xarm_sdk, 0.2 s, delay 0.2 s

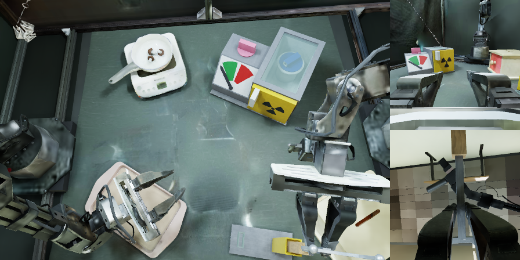R -233 -131 292, -85 13 -51, -17 -98 3, 10. L -101 90 116, 49 -87 9, -87 -49 -2, 39. Camera -222 9 732, 36 5 -93, -3 -100 -7
right.set_servo_cartesian([-233.3, -131.2, 291.7, 176.4, 59.4, -13.2])
right.set_gripper_position(135)
left.set_servo_cartesian([-101.0, 89.5, 115.6, -9.2, -84.6, 128.5])
left.set_gripper_position(534)

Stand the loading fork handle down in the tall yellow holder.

right.set_servo_cartesian([-232.2, -132.1, 278.8, 175.6, 59.3, -14.0])
right.set_gripper_position(0)
left.set_servo_cartesian([-101.1, 89.3, 115.6, -9.0, -84.6, 128.4])
left.set_gripper_position(537)
